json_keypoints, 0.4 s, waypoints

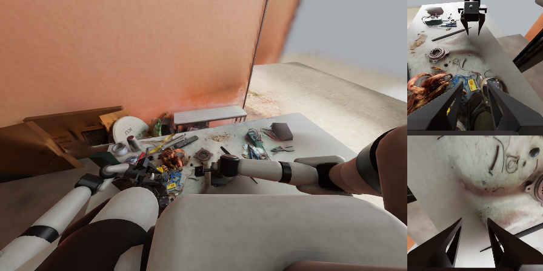R 327 -4 92, 0 9 -100, 100 0 0, 49. L 318 271 144, 0 -84 -54, -100 0 0, 46. Base. Camera 63 60 691, 70 0 -72, 0 -100 1
{"right": {"points": [327.0, -15.4, 211.4, 292.7, -4.1, 91.9, 361.8, -4.4, 92.0]}, "left": {"points": [317.6, 371.6, 208.9, 284.6, 270.8, 143.6, 351.0, 271.0, 143.5]}, "base": [0.0, 0.0, 0.000]}

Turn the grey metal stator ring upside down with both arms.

{"right": {"points": [327.1, -15.4, 211.4, 292.6, -4.2, 91.9, 362.1, -4.5, 92.0]}, "left": {"points": [317.6, 371.7, 208.6, 284.0, 270.8, 143.6, 351.6, 271.0, 143.5]}, "base": [18.9, 6.3, -0.010]}
